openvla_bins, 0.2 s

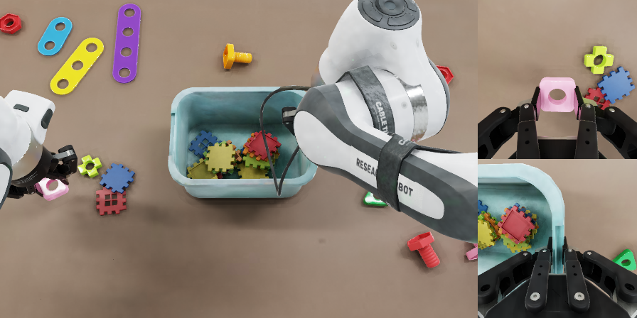R 125 -38 833, -12 38 92, 99 4 12, 14. L -331 45 828, -4 32 95, 89 -42 18, 42. Camera 856, 1 -38 -93

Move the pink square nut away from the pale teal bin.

128 128 128 128 128 128 0 128 134 141 128 128 128 64
